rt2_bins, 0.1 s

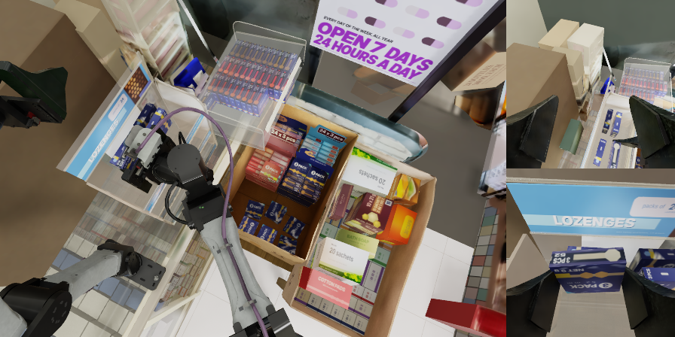R 247 248 620, -3 100 -7, 100 3 1, 71. L 256 315 875, 94 33 -8, 34 -94 0, 87. Camera 159 -87 1228, 27 13 -95, 43 -90 0

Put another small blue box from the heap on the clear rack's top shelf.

0 128 129 123 125 130 128 58 128 128 128 128 128 128 0
